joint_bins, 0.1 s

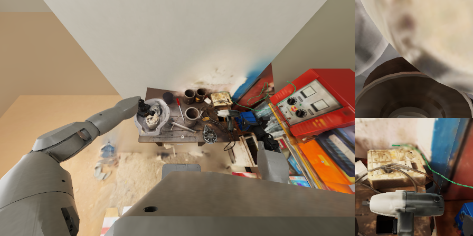R joints 27 -15 -23 109 -16 -17 15, 461 -462 281, 94 -2 -35, -2 -100 3, 89. L joints 45 49 -75 -72 -27 4 57, 597 349 123, 12 5 -99, -90 42 -9, 74. Torso joints -83. Base. Camera 159 61 924, 44 0 -90, 0 -100 0

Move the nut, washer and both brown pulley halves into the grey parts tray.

128 128 128 128 128 128 128 252 128 127 128 129 128 127 127 165 128 128 128 128
